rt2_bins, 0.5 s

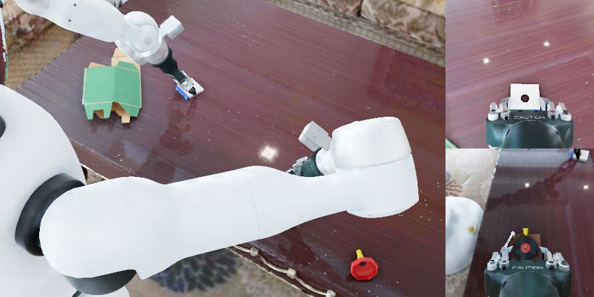R 489 -221 51, -3 53 -85, 100 6 0, 51. L 681 178 12, 41 -15 -90, -33 -94 0, 60. Camera -165 -493 1064, 52 34 -78, 54 -84 0

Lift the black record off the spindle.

0 128 128 139 128 128 128 143 117 123 140 128 129 139 122
